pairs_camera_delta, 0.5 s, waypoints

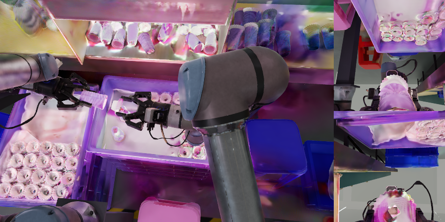R -160 -16 775, -97 -18 16, -23 89 -40, 56. L -262 -43 767, 93 31 19, 22 -89 40, 42. Camera 751, -4 -42 -91

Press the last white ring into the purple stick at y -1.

R: position x=-24 y=-8 z=-9 rotation rx=+0.0 ry=+0.0 rz=+0.0 grip=-40 | L: position x=+0 y=+0 z=+0 grip=-41
